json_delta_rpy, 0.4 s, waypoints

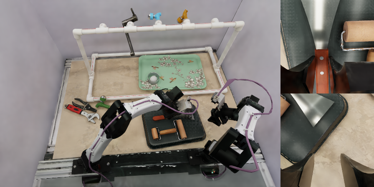R 186 -351 116, 49 50 -71, 71 -71 -1, 45. L 236 -140 48, 4 -44 -90, -100 -9 0, 22. Camera -155 42 971, 51 -2 -86, -7 -100 -2

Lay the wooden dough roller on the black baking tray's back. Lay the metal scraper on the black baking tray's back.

{"right": {"rotation": {"roll": 0.0, "pitch": 0.1, "yaw": 0.0}, "grip": 0.51}, "left": {"position": {"x": 0.0, "y": -1.5, "z": 9.9}, "rotation": {"roll": 0.1, "pitch": 0.0, "yaw": 0.0}, "grip": 0.43}}
